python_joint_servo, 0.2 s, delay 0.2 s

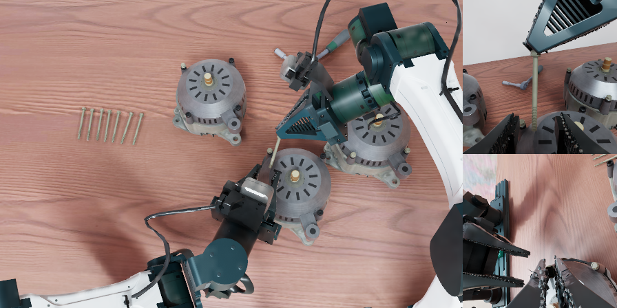R joints 17 106 94 -78 -59 -52, 292 -20 239, -23 82 -52, 85 -9 -52, 8. L joints -69 66 18 38 -44 -8, 229 8 201, 92 -38 -12, -38 -92 -1, 24. Camera -3 1 921, 35 8 -93, 5 -100 -7
right.servo_j([0.288, 1.846, 1.649, -1.367, -1.032, -0.906])
right.gripper.move(0.008)
left.servo_j([-1.198, 1.157, 0.315, 0.669, -0.770, -0.138])
left.gripper.move(0.024)

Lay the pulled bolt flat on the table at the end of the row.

right.servo_j([0.290, 1.847, 1.649, -1.367, -1.033, -0.903])
right.gripper.move(0.004)
left.servo_j([-1.171, 1.171, 0.324, 0.678, -0.738, -0.131])
